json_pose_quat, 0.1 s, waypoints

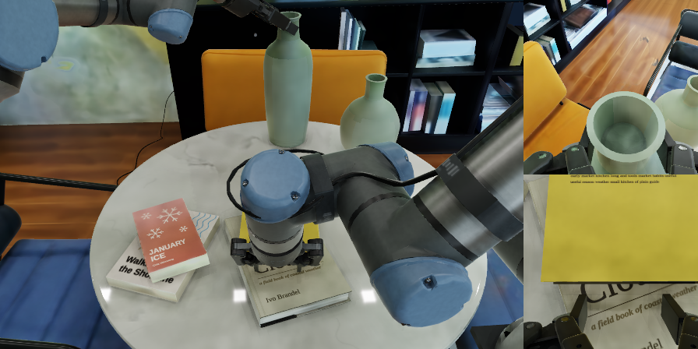R 192 -98 55, 42 -5 -91, -9 -100 1, 66. L 685 -161 301, 30 -76 -58, -93 -37 1, 54. Camera -297 -59 616, 80 -3 -60, -5 -100 -3
{"right": {"position": [0.192, -0.098, 0.055], "rotation": [0.014, 0.975, -0.044, 0.215], "gripper": 0.066}, "left": {"position": [0.685, -0.161, 0.301], "rotation": [0.259, 0.738, -0.497, 0.376], "gripper": 0.054}}

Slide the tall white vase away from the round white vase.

{"right": {"position": [0.133, -0.011, 0.078], "rotation": [-0.018, 0.972, 0.095, 0.214], "gripper": 0.057}, "left": {"position": [0.679, -0.102, 0.308], "rotation": [0.260, 0.736, -0.496, 0.382], "gripper": 0.014}}
